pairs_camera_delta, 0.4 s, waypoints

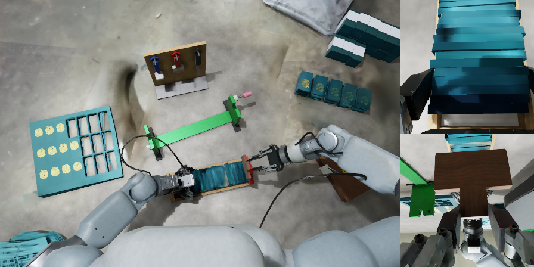R 178 113 1126, -77 31 57, 22 95 -22, 30. L -9 193 1279, 63 4 78, 22 95 -23, 88. Camera 1329, 0 -23 -97

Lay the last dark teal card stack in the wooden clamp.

R: position x=+0 y=+0 z=+0 rotation rx=+0.0 ry=+0.0 rz=-0.1 grip=-30 | L: position x=+1 y=+3 z=+7 rotation rx=+0.1 ry=+0.1 rz=+0.1 grip=-40
